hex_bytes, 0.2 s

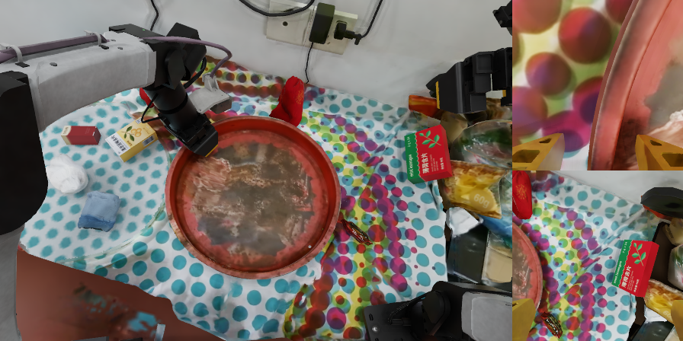R 326 301 275, -6 88 47, 99 0 13, 93. L -87 544 331, 23 97 -1, 70 -18 -69, 45. Camera 563, 6 90 44, 100 -6 0

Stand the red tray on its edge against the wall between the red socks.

80080080080080080002D7FA80280A800800800FC5
